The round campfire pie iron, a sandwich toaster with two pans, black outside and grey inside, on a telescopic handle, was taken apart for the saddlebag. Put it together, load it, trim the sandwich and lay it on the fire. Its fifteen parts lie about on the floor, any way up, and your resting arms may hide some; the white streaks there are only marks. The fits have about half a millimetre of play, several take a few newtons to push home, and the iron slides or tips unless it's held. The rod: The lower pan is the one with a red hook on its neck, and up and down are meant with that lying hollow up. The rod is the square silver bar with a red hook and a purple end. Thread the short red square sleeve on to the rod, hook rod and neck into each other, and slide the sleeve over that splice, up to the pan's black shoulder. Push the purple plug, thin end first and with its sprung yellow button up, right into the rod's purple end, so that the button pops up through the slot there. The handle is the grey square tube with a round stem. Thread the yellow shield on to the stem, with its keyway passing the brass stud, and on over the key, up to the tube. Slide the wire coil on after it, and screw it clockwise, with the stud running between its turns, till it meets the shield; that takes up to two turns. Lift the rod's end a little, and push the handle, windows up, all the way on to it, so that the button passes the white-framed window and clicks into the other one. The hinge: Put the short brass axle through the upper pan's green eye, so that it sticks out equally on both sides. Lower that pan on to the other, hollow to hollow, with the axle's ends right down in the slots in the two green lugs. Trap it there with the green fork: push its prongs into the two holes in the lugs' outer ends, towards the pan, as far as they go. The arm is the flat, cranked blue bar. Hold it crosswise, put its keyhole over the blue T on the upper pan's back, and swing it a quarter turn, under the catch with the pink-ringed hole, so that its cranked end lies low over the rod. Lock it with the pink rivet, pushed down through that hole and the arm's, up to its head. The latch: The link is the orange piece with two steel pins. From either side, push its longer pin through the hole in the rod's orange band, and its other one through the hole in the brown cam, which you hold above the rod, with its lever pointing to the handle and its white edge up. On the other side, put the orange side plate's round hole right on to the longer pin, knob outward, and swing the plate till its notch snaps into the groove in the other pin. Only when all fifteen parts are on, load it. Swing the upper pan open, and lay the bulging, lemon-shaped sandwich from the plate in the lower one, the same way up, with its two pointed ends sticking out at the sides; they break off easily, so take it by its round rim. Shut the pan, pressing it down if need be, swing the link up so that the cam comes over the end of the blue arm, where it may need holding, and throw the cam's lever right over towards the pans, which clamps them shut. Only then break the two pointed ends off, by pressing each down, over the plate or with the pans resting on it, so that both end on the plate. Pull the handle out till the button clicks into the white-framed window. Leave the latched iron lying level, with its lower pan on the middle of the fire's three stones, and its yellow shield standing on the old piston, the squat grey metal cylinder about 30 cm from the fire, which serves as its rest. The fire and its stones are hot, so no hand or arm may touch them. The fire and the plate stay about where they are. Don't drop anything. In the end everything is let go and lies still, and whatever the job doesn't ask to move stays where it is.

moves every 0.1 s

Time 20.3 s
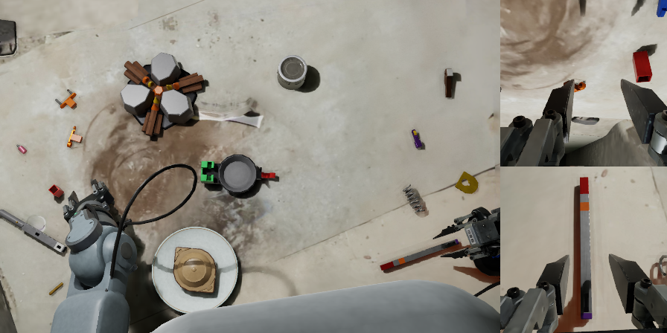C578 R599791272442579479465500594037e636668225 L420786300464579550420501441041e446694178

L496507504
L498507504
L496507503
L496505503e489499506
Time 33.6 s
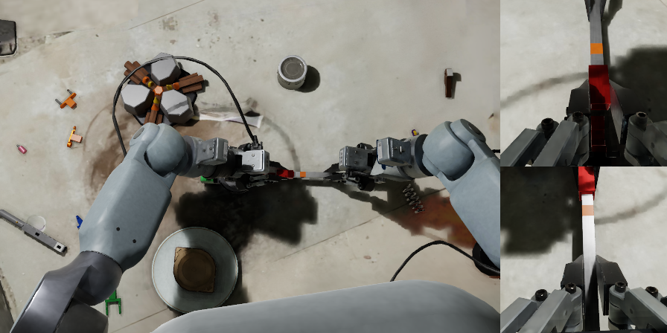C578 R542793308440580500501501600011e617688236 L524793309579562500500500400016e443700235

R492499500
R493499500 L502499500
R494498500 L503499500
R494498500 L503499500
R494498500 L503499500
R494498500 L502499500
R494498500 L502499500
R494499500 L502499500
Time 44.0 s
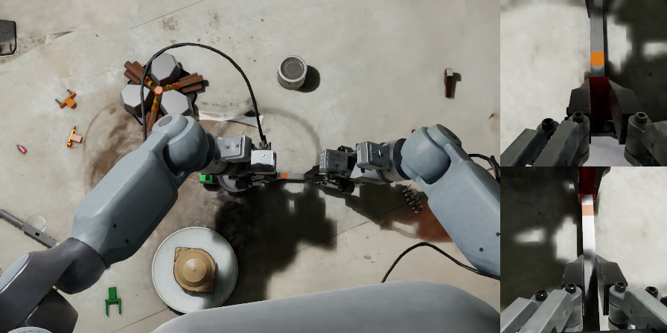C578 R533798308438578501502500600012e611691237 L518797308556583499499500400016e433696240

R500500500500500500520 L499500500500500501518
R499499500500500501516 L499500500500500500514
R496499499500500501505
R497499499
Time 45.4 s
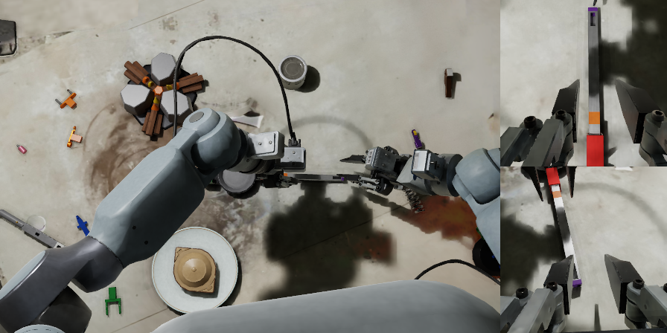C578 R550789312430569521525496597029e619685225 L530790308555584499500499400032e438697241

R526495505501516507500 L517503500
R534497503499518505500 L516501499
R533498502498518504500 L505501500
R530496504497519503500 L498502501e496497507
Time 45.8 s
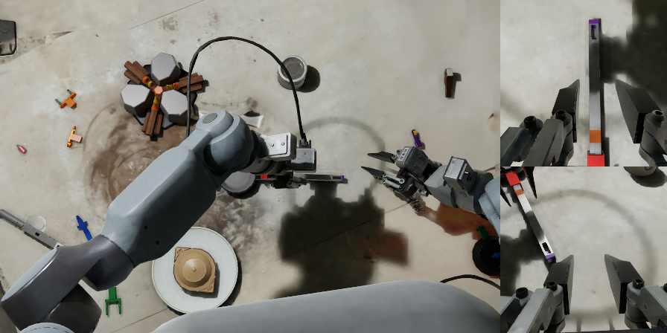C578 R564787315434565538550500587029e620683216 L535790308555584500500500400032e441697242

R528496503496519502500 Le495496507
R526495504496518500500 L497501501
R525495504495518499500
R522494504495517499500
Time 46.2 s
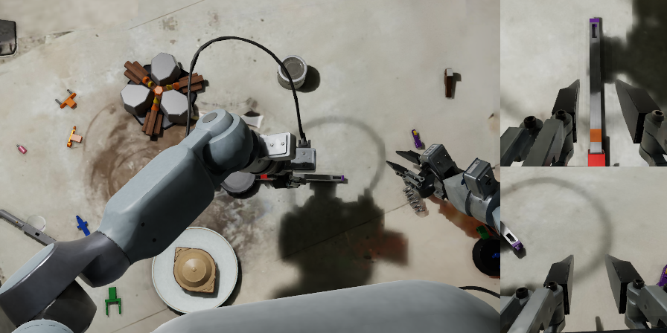C578 R577787318448569549572505569029e620681208 L535790308554584500500500400032e439696243

R522494504495517498500
R521494505494517497500
R519494505494517497500 Le497497506
R518494506494516496500 Le496496507
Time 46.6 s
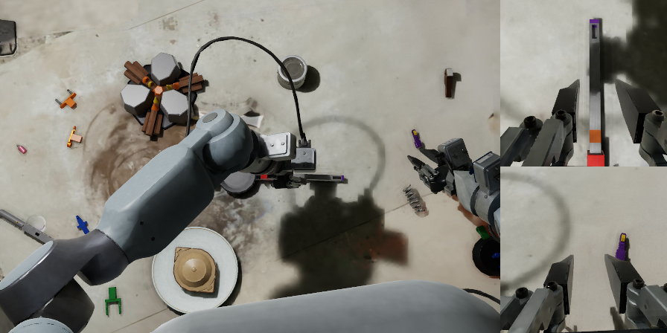C578 R589786320466578553588505548029e617681202 L535790308554584500500500400032e438696244

R518494504494516495500
R516495507494515495500
R512498507495513496500
R507498509497509497500
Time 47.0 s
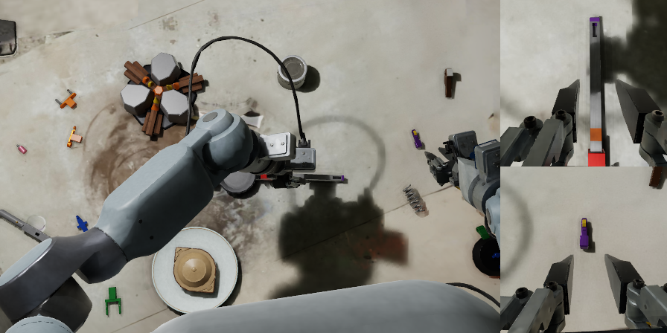C578 R597786321485585551596500528029e612684200 L534790308554584500500500400032e438695245

R500502508499504500500
R496504509
R496507506 Le497497506
R494507505 Le497496507
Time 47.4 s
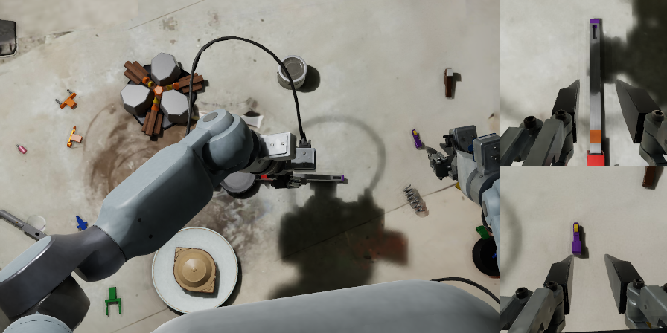C578 R598788324486585551597500526029e611686203 L535790308554584500500500400032e437695246

R494507504500500500500
R494506505e504500507
R494506505e506499508
R496504503
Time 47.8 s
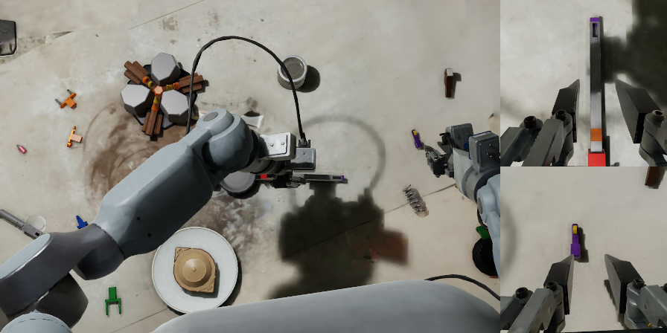C578 R597790325487585551597499526029e611686205 L535790308554584500500500400032e437694246

R495502501
R495500501
R495499502
R495499502
R495499502
R495499501
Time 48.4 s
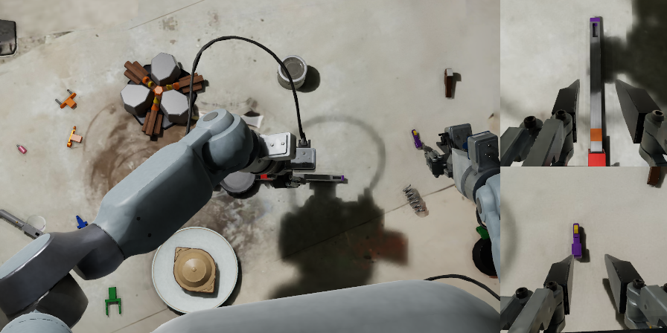C578 R597791325487585551597499526029e611686206 L535790308554584500500500400032e437694246

R496499501
R497499501
R497500501
R497500501
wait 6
R497503498 L502508500
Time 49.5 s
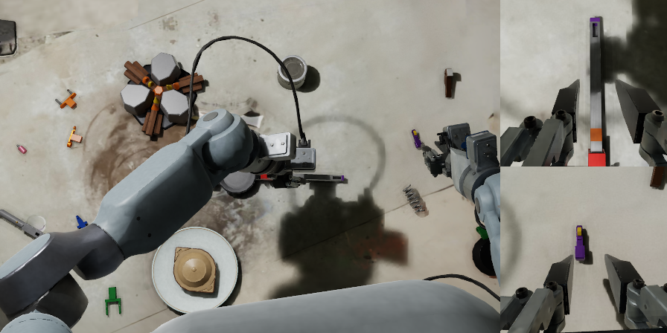C578 R596791326486585551597500526029e611687206 L535791308554584500500500400032e437694246

R493506497 L504516500
R495505497 L504513498
R498508500500499500500 L503510498
R500511502e504500508 L505509499
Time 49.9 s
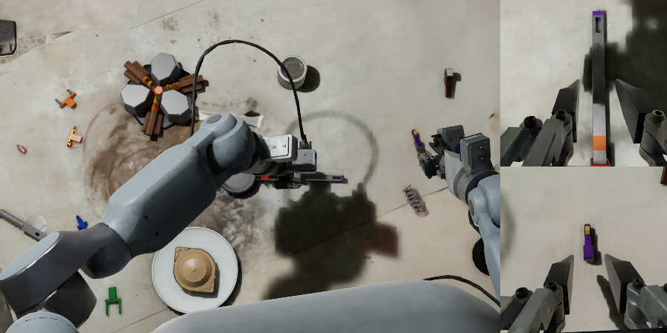C578 R594793325486584552596500526029e610687206 L536795309554584500500500400032e440695247

R500510500e505499507 L505507498
R501508501 L505507498
R500506503 L505508499e505498507
R500506503 L505507498e505498507
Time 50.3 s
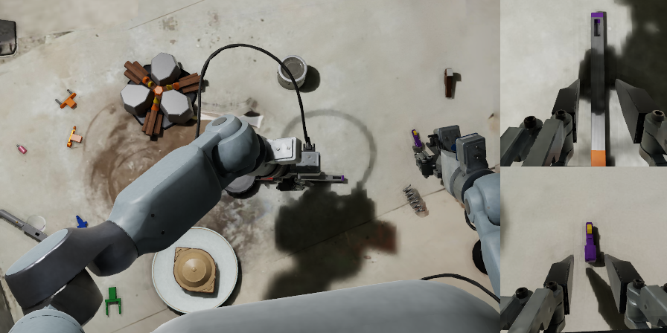C578 R593796326486584551596500527029e611688209 L538798308554584500500500400032e442695248

R500506503 L501504500500501501468
R500507503 L502501500500501501468
R500506503 L502500500500500500481
R500505501e505499506 L502500500500500500490
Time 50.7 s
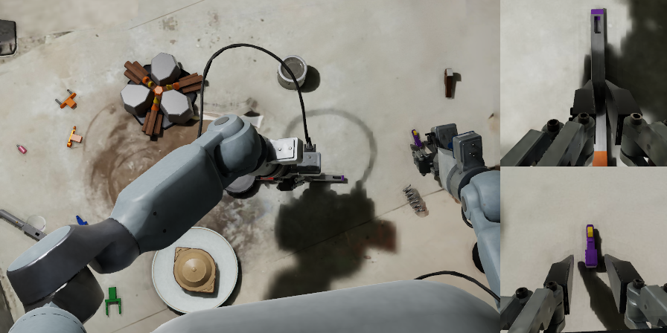C578 R593798328486584552596500526029e610689211 L538798308553585500500500400011e442695249

R501504500e507497505 L502500500500500500490
R502502499499499499471 L502500500500500500490
R502501499499500499471 Le499498504
R502500500500500500482 Le499498504
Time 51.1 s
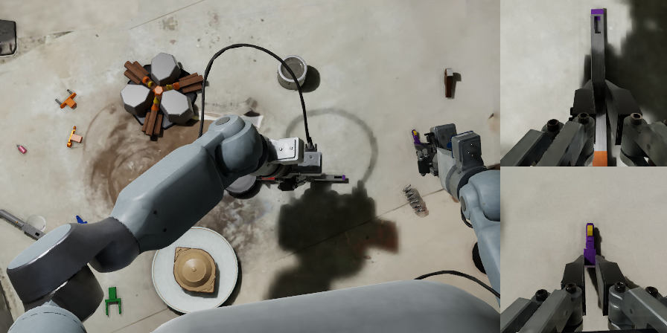C578 R593799328486585551596500527011e612688212 L538798308553585500500500400011e442694250

R501500500500500500491
R501500500500500500491
R502500500500500500490
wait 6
R501490500 L500498500500500497490
R500480500 L500496500500500495490
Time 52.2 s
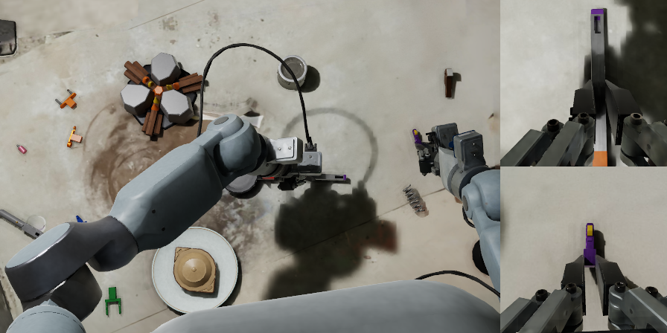C578 R593797328486585551596500527011e613687211 L538797309556583500499500400011e441694250

R496476498500495500490 L499498499499500497490
R492477495500490500490
R490487492501485500490
R486496489501482500490
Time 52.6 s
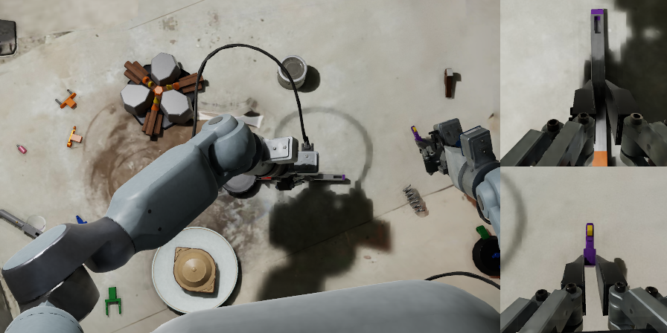C578 R590789326477584549591500542011e620682211 L538797308557582499499500400011e441694250

R486502486499482500490e525483512
R487504487499482500491e522484515
R487503489500482501491 Le497497505
R487503489500482501491 Le496496506
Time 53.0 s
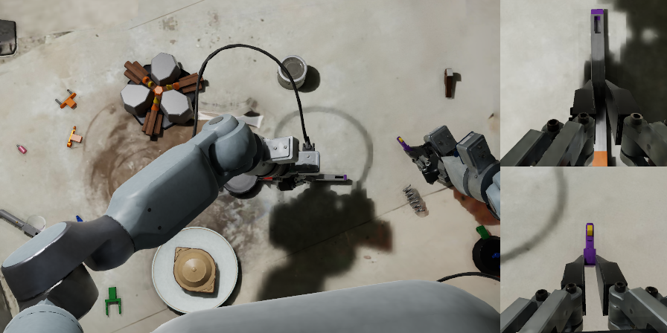C578 R584789321463583541576501565011e628676217 L539797308557582499500499400011e440694250

R489504489500482500491
R488503490501482500490 L498501501
R488503490500482500490 L498501501
R488503489500482500491 L498501500
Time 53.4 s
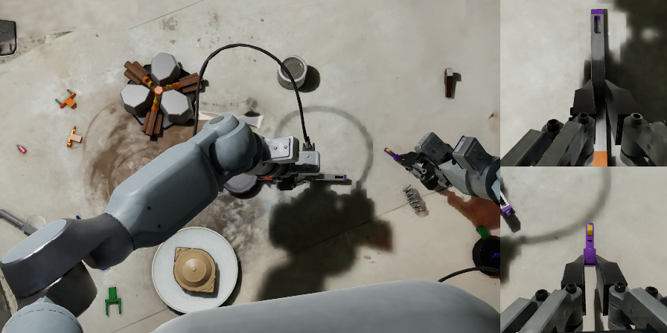C578 R579790317453583531556501583011e632673224 L539797308557582499499499400011e440693251

R489502491501482501491
R488503489500482501491
R489503490500483500491
R488502491501483500491
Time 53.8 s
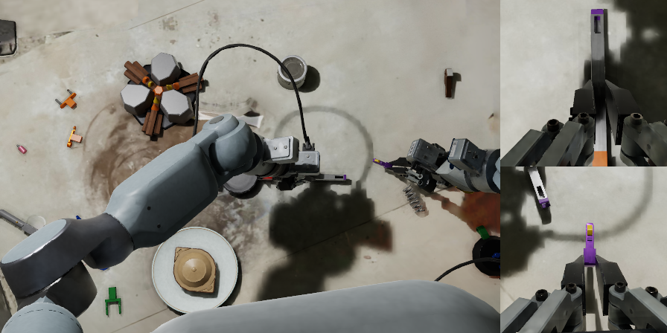C578 R574790313445582518532501595011e632673230 L538797308557582499499499400011e440693251

R488503490500482500491
R488503490500482500491 Le496497505
R488504493501485501491 Le496496505
R488506494500488501491
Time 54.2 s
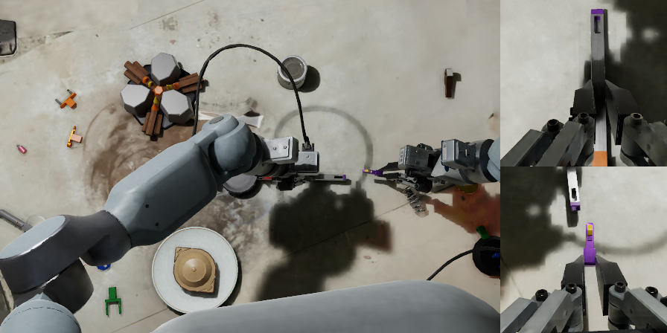C578 R569791309442581505508500600011e631674237 L538797308557582499499500400011e439692252

R490507494500491500491
R492507498500495500491
R494507498
R494507499
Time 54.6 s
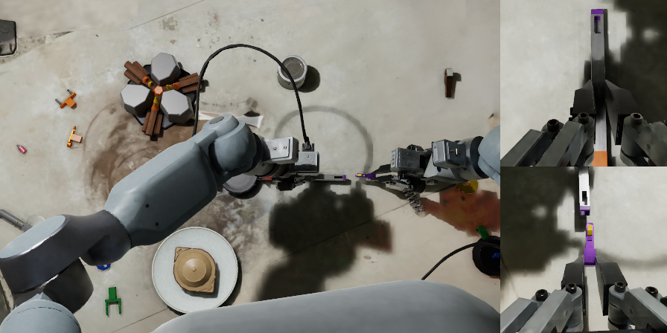C578 R567794308442581501502500600011e629677239 L538797308557582499499500400011e439692253

R495507499
R494507499
R495506499
R497503499
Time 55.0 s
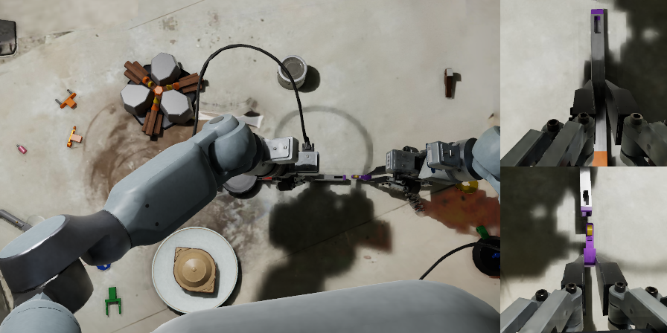C578 R565796308442581501502500600011e627678240 L538797308557582499499500400011e439692253

R498501500 Le497497504
Le497497504
hold
R499501499
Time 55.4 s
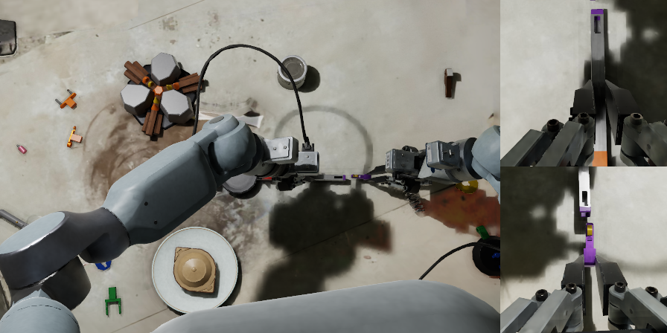C578 R565796308442581501502500600011e627678240 L538797308557582499499499400011e438692254

R499501499
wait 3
R497501499500498501491
R494502499499496501491
R495502499
R498500501
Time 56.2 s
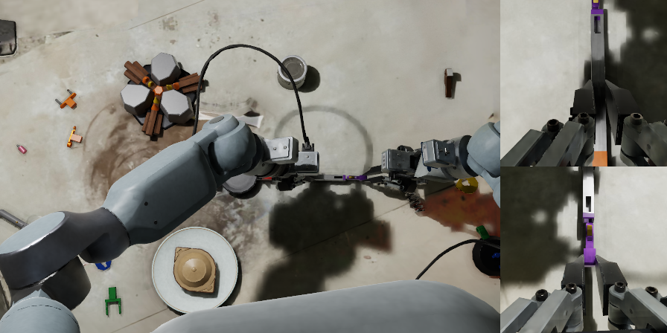C578 R563797308441581498499501600011e626679241 L538797308557582499499499400011e438692254

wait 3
R498500500
R496500500
R494500500
R493500500
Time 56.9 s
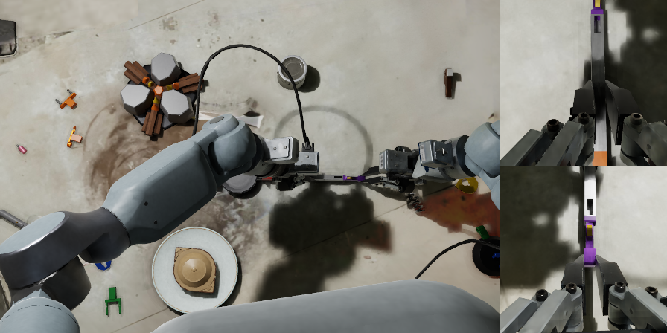C578 R562797307441581498498501600011e626680242 L538797308557582499499499400011e438692254

R494500501
R494500501
R496500500
R497499500
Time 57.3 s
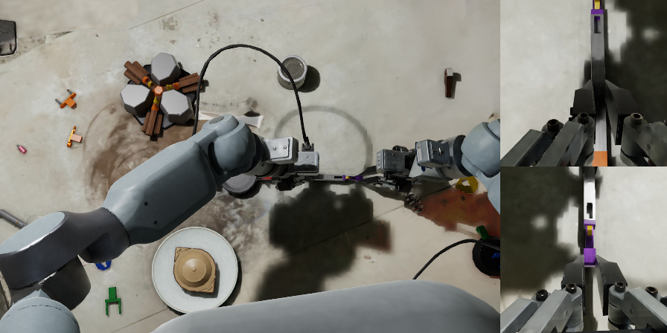C578 R561797308441581498498501600011e625680242 L538797308557582499499500400011e438692254

R497499500
R497499500
R497499500
R497499500
R498499500
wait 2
R495500500
R491500500
R493500500
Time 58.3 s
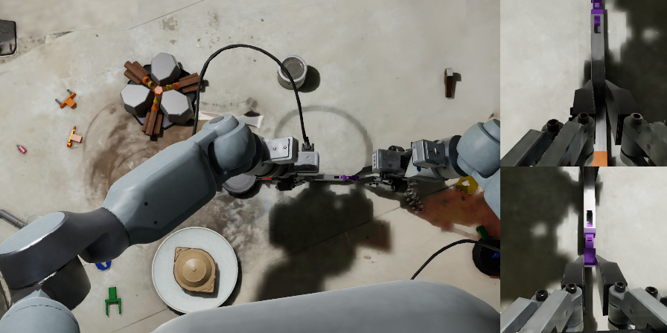C578 R559797308441581498499501600011e625680242 L538797308557582499499499400011e438692254

R495500500
R495500501
R494500501
R494500501
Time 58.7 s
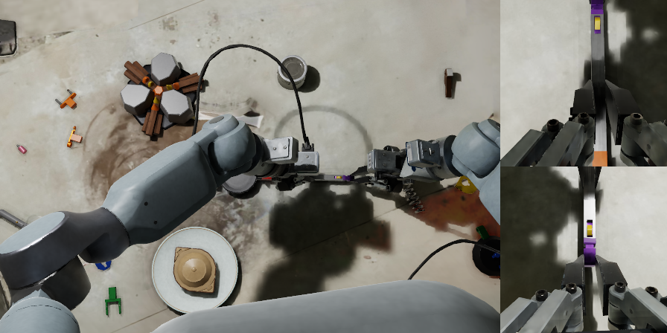C578 R556797308441581498499501600011e624681242 L538797308557582499499499400011e438692254

R494500501
R494500501
R496500501
R497500500
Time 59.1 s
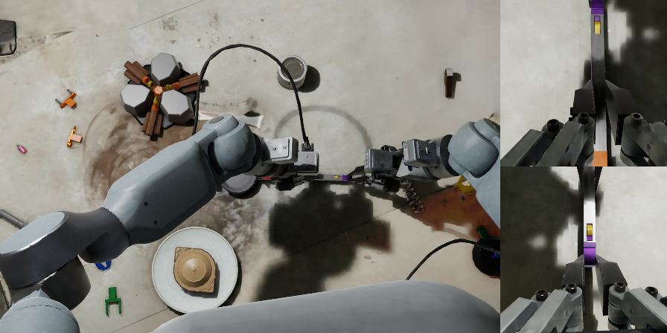C578 R555797308441581498499501600011e624681242 L538797308557582499499500400011e438692254

R497500500
R497499500
R497499500
R497500500
R497500500
R497499500
R497499500
R497500500
R497500500
R497499500
R497499500
R498500500
R499500500
R499500500500500501517
R499500500500500501517
R500500500500500500513
R503501500
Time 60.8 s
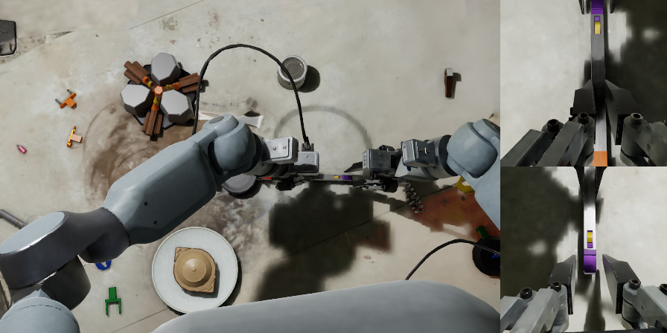C578 R554796308440580498498501600025e623682242 L538797308557582499499499400011e438692254

R503501500
R504502500
R505502500
R506496500500500499535 L500501500501500501490
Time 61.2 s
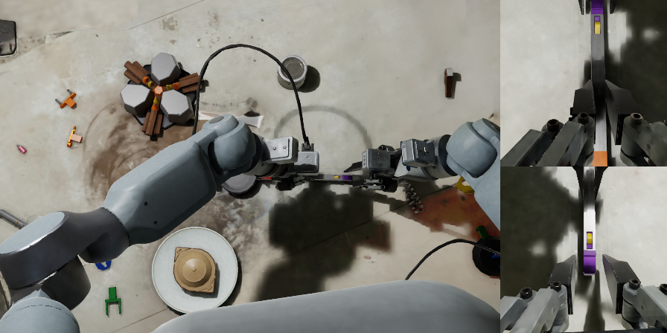C578 R554796308440580498498501600031e624681242 L538797308557582500500500400011e438692254

R508491500500500499535 L499502500501500502490
R507490500500500500524 L500502499501500503490
R504494500500500500507
R504496500 L500501499500500500522
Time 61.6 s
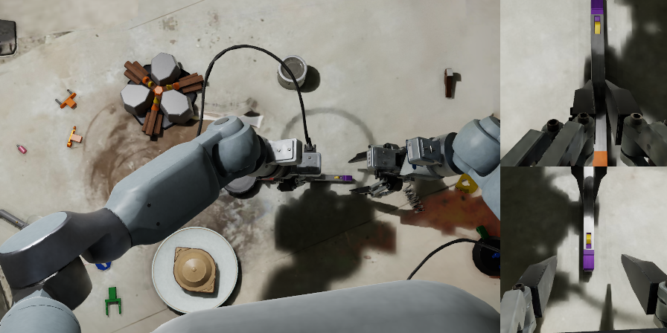C578 R555793308440580498498501600059e626679241 L538798308555584500499501400012e439692254

R505494500 L499500500500500500522
R506493501 L498501500500500500518
R505494501 L498501500500500500505
R505494500 L498501500
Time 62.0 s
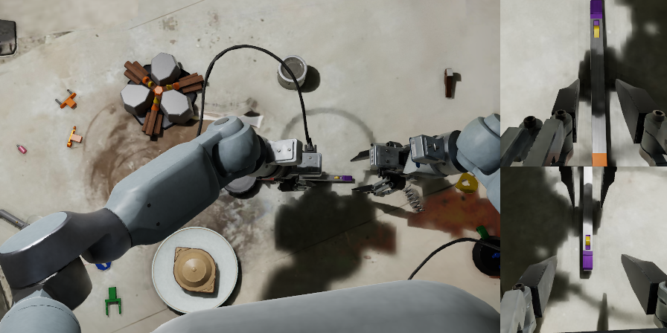C578 R556790308440580498498501600059e627678241 L539798308555583500499501400032e439692254

R505496500 L497501500e498497505
R504499500 L497501500e498497505
R503500500 L495502502
R503501500 L496502501
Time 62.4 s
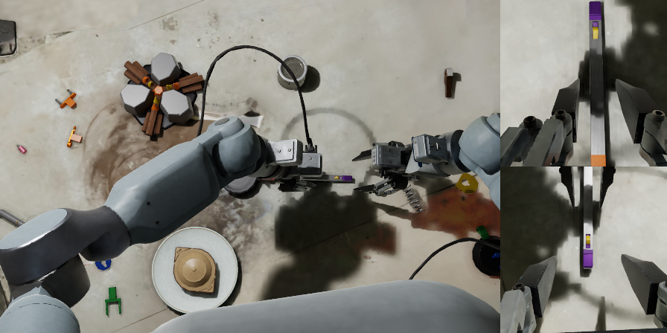C578 R557789308440580498498501600059e628677240 L539798308555583500499501400032e438691255

R502500501 L497501501
L497501501
L496501501
L496501501
L497501501
L496502501
L496501501
L497501501
L497501501
L496501501
R499500501e500500502 L496501501
R496499503e501498505 L496502501
R492498506e503496510 L496502501
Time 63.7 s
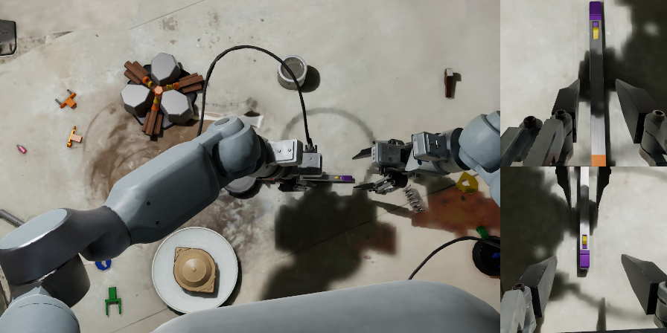C578 R556789309441580498499501600059e628677242 L539798308555583500499501400032e438691255

R489496509500501500500e504494515 L497501501
R487495511e505491519 L497501501
R488496510500501499500e506488522 L497501501
R491497510499502497500e507486525 L497501501
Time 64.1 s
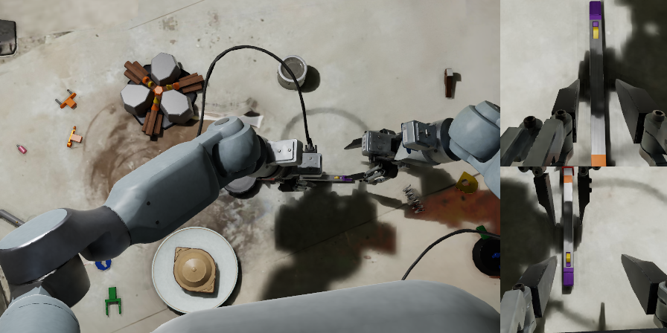C578 R552787314441581500503502600059e630672250 L539798308555583500499501400032e438691255

R496498508498502496500e507483526 L497501501
R501499507498503495500e508480526 L497501500
R510502505498504493500e508477525 L497501500
R519505502497505492500e509475524 L498501500
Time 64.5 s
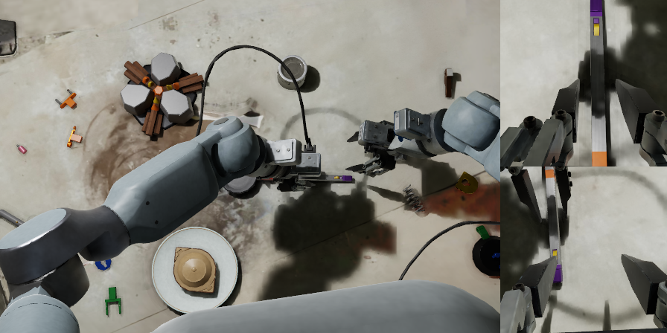C578 R554787318448586502510504599059e633664260 L538798308555583500499501400032e438691255

R529506500497506490500e509473522
R539507498497507488500e509471519
R545507495496508488500e509471517
R552507492496509487500e508471514
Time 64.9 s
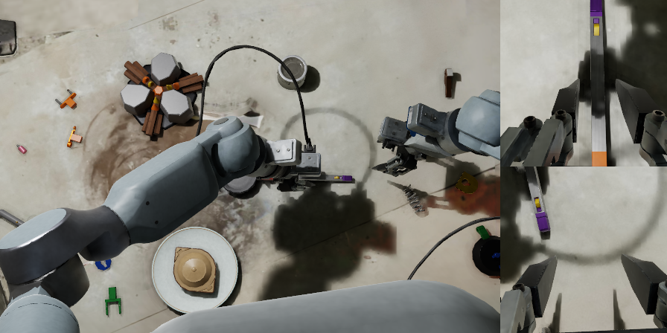C578 R571790318464593504524506597059e636652268 L538798308555583500499501400032e438691255

R559506489496509486500e508472510
R561504486496509486500e508473507
R560501485497509486500e507475505
R557499483497509487500e506477503
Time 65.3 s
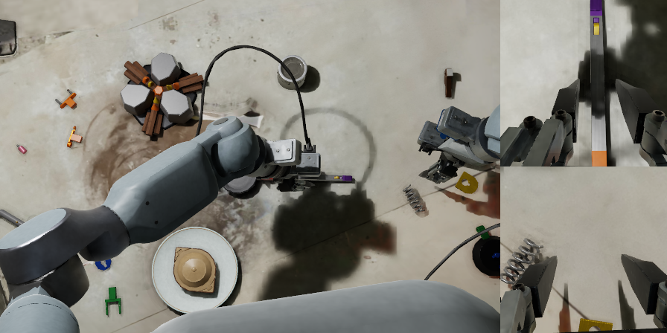C578 R597791315484599503540503592059e640642271 L538798308555583500499501400032e438691255

R552498481496508489500e505480502
R546498482497507490500e504484501
R538497485498506492500e504487499
R527498487498504494500e503491499
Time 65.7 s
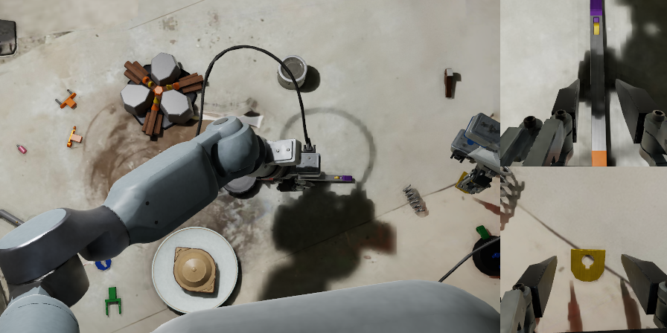C578 R615790309498600501549500587059e641635271 L538798308555583500499501400032e438691255

R515499492499502496500e501495500
R504500496e500498500
R500500498
hold
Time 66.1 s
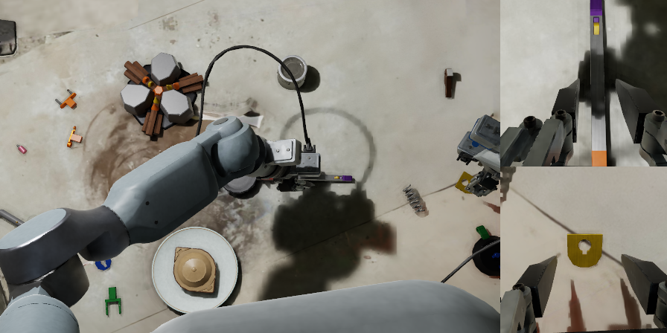C578 R618790308500600501550499586059e642634271 L538798308555583500499501400032e438691255

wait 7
L500490500500500500508
L500479500500500500508
L503470501500500500506
L505465502
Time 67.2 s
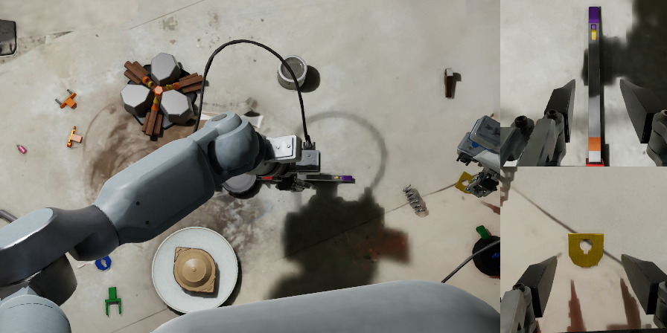C578 R618790308500600501550499586059e642634271 L537792308554584500500500400039e434690255

L505465501
L503467501
L503480501
L504491501
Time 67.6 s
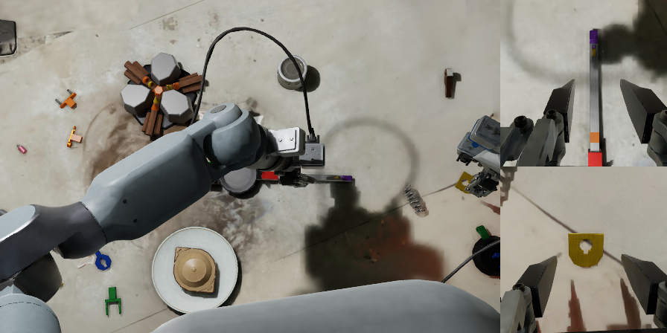C578 R618790308500600501550499586059e642634271 L538781308554584500500501400040e430687255

L502498500
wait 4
L501499500501501500500e500500501
L499501502503503501500e499498502
L496502505506505502500e498497504
L493504508508506504500e497495506
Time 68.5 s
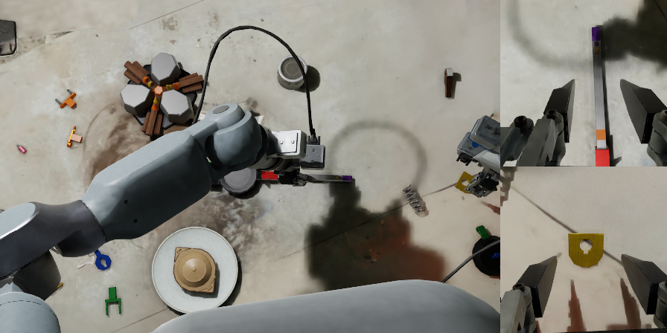C578 R618790308500600501550499586059e642634271 L537782310552585503495506400040e429686256

L490505509511509506500e497493508
L489504511513511507500e496492510
L487504513515513507500e495490511
L486503516517516508500e494488513
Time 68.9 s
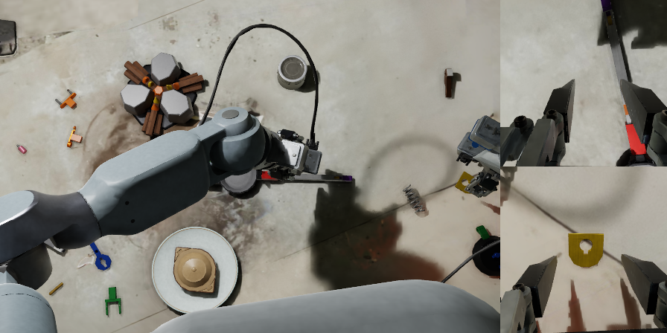C578 R618790308500600501550499586059e642634271 L531784315543589512476524406040e428683261

L484503517518518509500e494486514
L486500518520519509500e493485515
L485499518520521510500e493483516
L486497516520524510500e493481516
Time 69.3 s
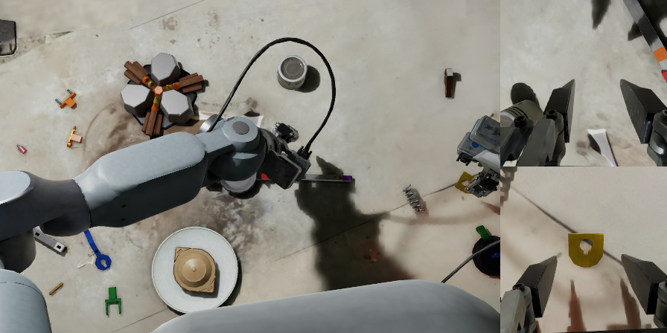C578 R618790308500600501550499586059e642634271 L525784323535590527446543428040e425677267

L486495516521526510500e492480517
L485495512521527511500e491478516
L486494508521529512500e492477516
L486495504519530512500e492475516
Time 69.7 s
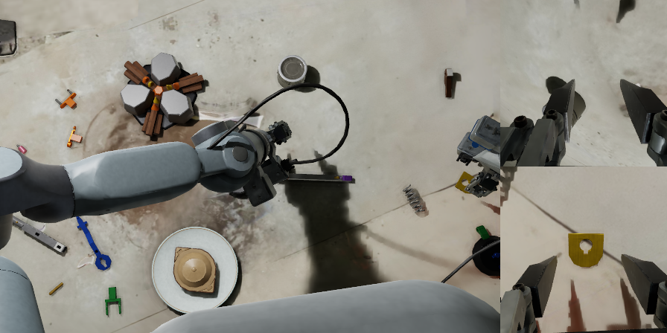C578 R618790308500600501550499586059e642634271 L519781329533585541416546472040e421668273

L484496499518531512500e491474515
L481498495517533513500e491473514
L477501488515534514500e491472514
L473502484513534514500e491471513
